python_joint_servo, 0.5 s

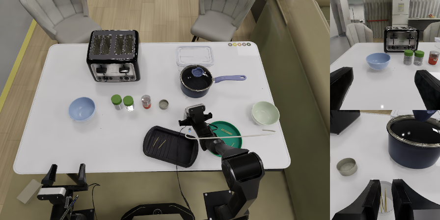R joints 8 106 -42 1 -32 0, 448 -199 87, 87 19 -46, 21 -98 1, 13. L joints -4 1 3 0 5 2, 186 296 185, 100 -1 -7, -1 -100 -5, 82. Camera 5 -46 975, 45 -3 -89, -6 -100 1
right.servo_j([0.144, 1.846, -0.736, 0.012, -0.561, -0.007])
right.gripper.move(0.013)
left.servo_j([-0.074, 0.016, 0.051, -0.007, 0.083, 0.038])
left.gripper.move(0.082)

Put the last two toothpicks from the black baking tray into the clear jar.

right.servo_j([0.184, 1.721, -0.896, 0.051, -0.040, 0.217])
right.gripper.move(0.022)
